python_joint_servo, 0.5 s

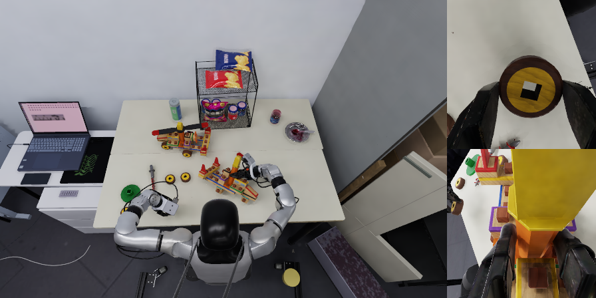R joints -73 -51 59 33 80 48 49, 351 -68 123, 15 84 -52, 64 -48 -59, 28. L joints -61 103 -82 -9 -15 -24 -53, 199 238 67, 2 -32 -95, -91 39 -15, 51. Camera -157 8 1169, 53 -2 -85, -1 -100 2
right.servo_j([-1.280, -0.895, 1.033, 0.579, 1.401, 0.846, 0.853])
right.gripper.move(0.028)
left.servo_j([-1.072, 1.790, -1.436, -0.149, -0.253, -0.413, -0.927])
left.gripper.move(0.051)

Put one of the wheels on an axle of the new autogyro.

right.gripper.move(0.000)
left.servo_j([-1.125, 1.771, -1.375, -0.412, -0.141, -0.287, -0.744])
left.gripper.move(0.011)
